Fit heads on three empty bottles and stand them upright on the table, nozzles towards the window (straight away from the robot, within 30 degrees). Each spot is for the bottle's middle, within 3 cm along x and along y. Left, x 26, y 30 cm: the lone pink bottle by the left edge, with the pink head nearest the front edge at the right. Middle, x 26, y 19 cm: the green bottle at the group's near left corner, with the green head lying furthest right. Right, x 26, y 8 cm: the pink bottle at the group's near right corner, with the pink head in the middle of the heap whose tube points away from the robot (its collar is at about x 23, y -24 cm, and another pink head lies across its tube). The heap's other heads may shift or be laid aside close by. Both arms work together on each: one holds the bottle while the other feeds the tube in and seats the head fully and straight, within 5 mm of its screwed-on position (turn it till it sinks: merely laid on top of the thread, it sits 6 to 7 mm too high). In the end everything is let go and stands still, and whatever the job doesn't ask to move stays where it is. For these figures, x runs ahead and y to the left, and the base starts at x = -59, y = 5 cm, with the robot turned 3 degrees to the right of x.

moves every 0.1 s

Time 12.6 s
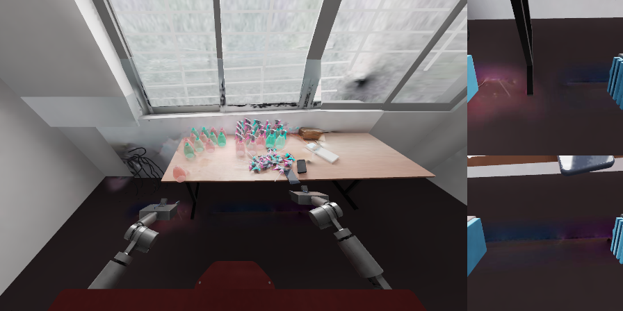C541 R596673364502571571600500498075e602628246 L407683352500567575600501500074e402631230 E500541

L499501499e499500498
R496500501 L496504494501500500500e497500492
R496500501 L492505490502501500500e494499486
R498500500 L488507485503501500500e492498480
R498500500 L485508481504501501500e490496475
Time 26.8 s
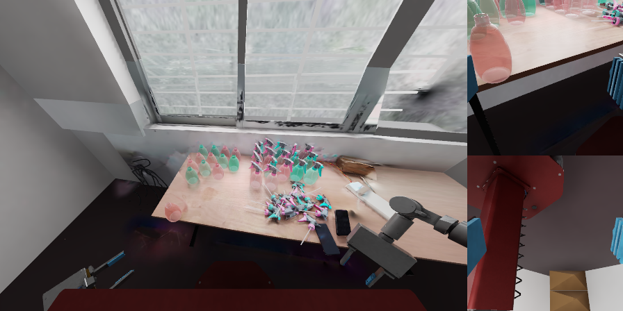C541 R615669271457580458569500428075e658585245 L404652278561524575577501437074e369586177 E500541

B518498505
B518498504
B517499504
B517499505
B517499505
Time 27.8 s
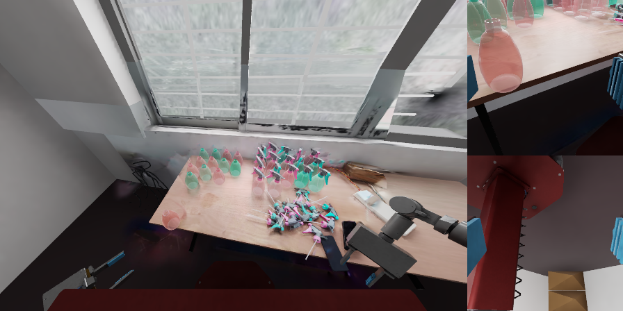C541 R614668272457580458569500428075e657584246 L402651277561524575578501437074e368586177 E500541

B518499505
B518499505
B518499505
B517498505
B517498505
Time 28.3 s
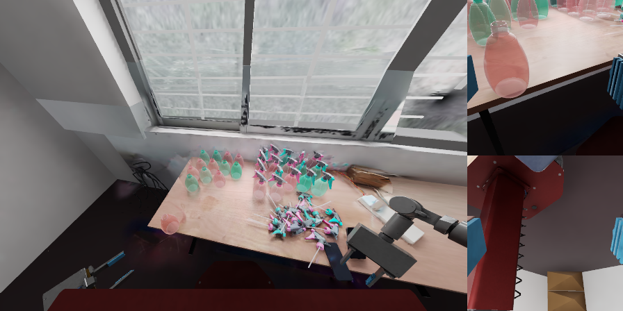C541 R614669270457580458570500428075e657584244 L402652275561524576578501437074e368586174 E500541

B517498504
B518499504
B518499505
B518499505
B518499505
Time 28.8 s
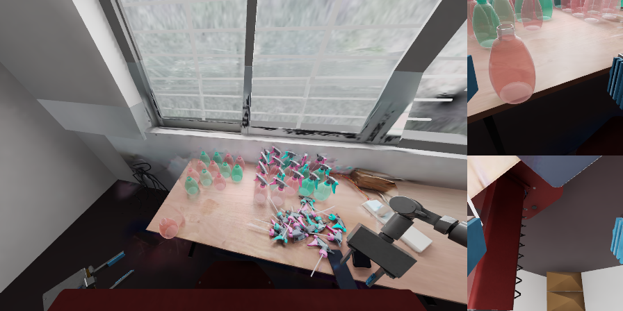C540 R613664274457580458569500428075e656579248 L402646281561524575577501437074e367581180 E500541

B518499505
B518499504
B518499504
B518499504
B518499505
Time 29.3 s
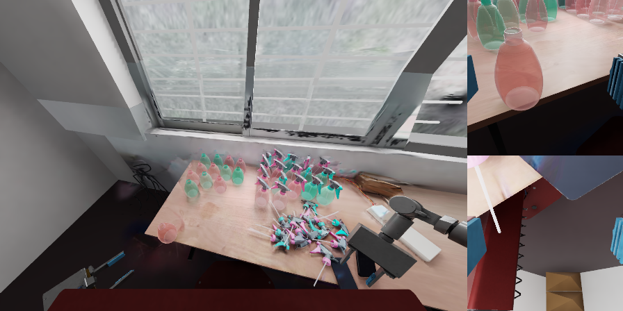C541 R615671270457580459569500428075e658586244 L404653277561524575577501436074e368588177 E500541

B518499505
B517499505
B517499505
B517498504
B518498505
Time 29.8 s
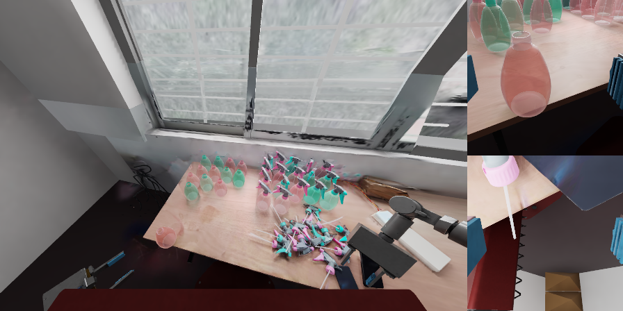C541 R615667271458580458570500429075e658582246 L403650275560524576578501438074e370584174 E500541

B518498505
B518499505
B518499505
B518499504
B518499504
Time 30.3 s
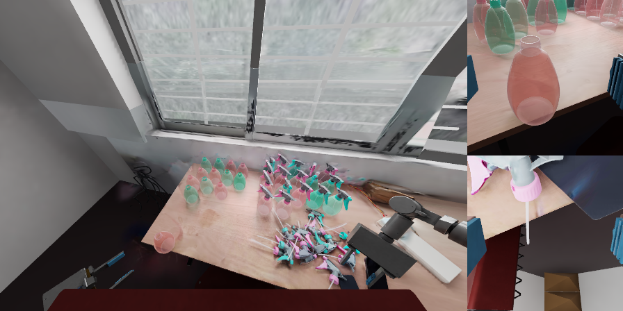C540 R614668270457580458569500428075e657583244 L403650277561524575577501437074e367585177 E500541

B513499503
B508500502
hold
hold
hold
hold
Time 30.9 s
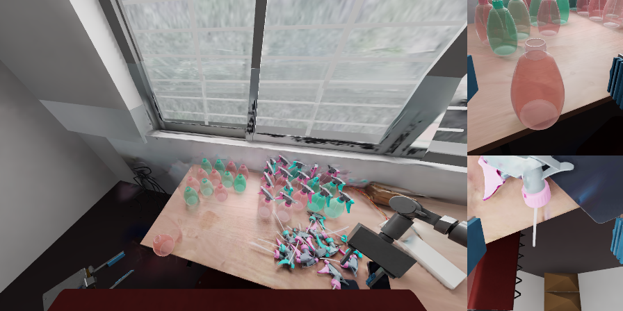C541 R616668270457580458570500428075e659583244 L405651275561524576578501437074e371585174 E499542

E442553
E442553
E480518
hold
hold
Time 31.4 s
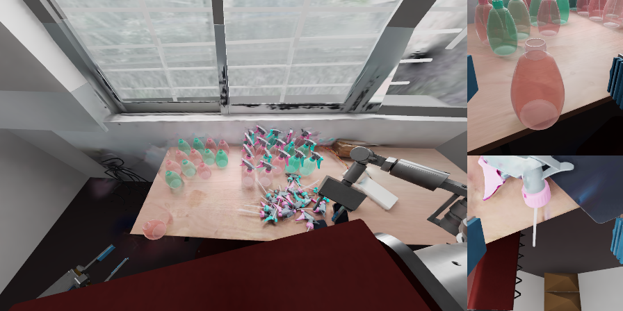C552 R601666288466580450582500443075e648582271 L393648251545524586589501454074e379583145 E489552

R493514494500497500500e496508502
R477540481500493500500e487524504
R472543477500492501500e484527503
R484521487499496501500e491514502
R497504497
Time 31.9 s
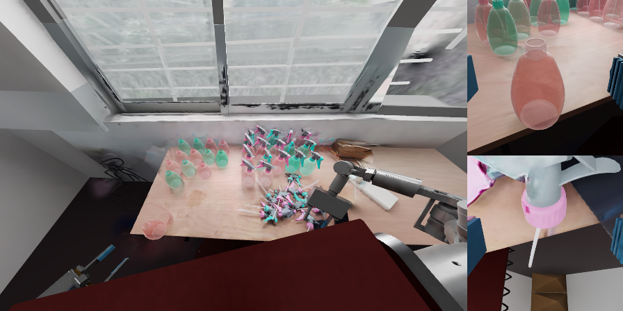C552 R593679281470580447587500451075e644589272 L393648251545524586589501454074e379583146 E489552

hold
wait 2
L500503503501499499500e500505502
L502510511504498497500e498518509
L505517522507498495500e496532519
L510521531508499494500e494541528
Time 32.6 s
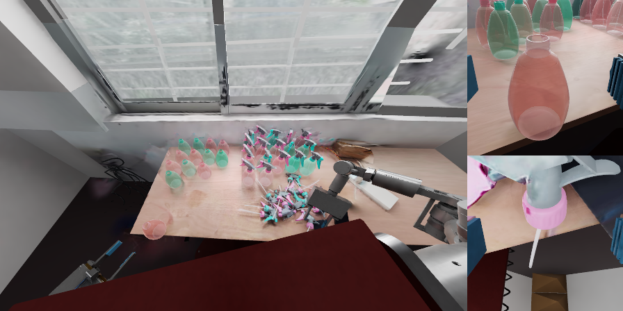C552 R593679281470580447587500450075e644589272 L395654257544516588590499456074e378592151 E489551

L515523538509499494500e493543536
L518521540509500495500e492541540
L518516537508502497500e493534540
L515512530507502499500e494525535
L510507520504501500500e496515523
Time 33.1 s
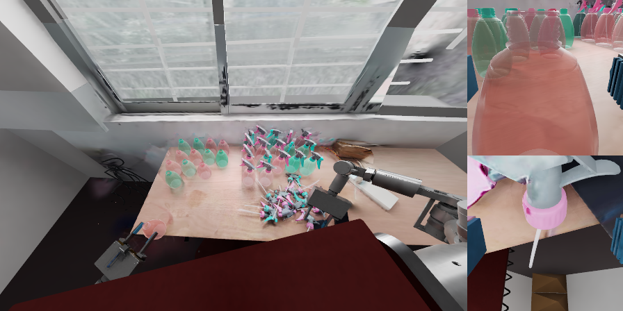C552 R593679281470580447587500450075e644589272 L403663275546501589589500454074e374609169 E489551

L504502508e499505508
hold
hold
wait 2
R500500500500500500494 L500501500
R500500500500500500494 L499503499
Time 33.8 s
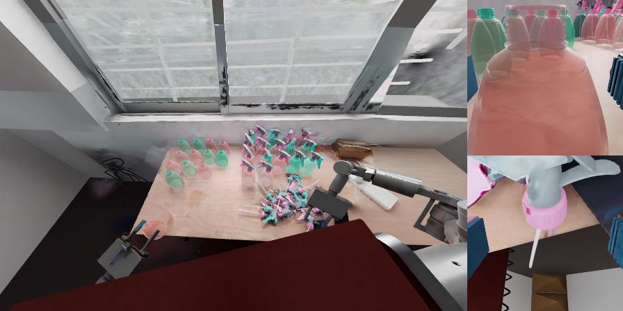C552 R593679281470580447587500450071e644589272 L404664276546501589589500454074e374610171 E489551

R500500500500500500488 L498503499
R500500500500500500488 L498503499
R500500500500500500488 L499503499
R500500500500500500488 L499503499
R500500500500500500488 L499504499
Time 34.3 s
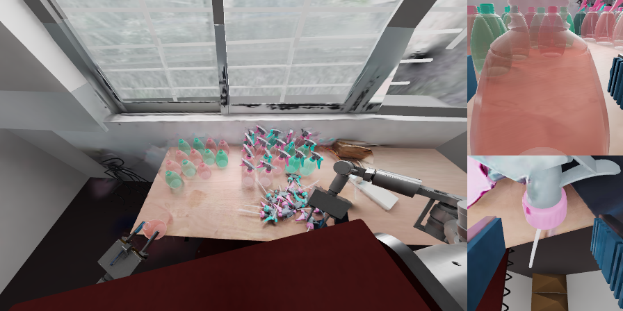C552 R593679281470580447587500450049e644589272 L403666275546501589589500454074e374611172 E489551

R500500500500500500488 L499503499
R499502499500499500492 L500501500500501500494
R499503500 L500500500500501500494
R499504500501498499500 L500499500500500500488
R499504499 L500500500500500500488
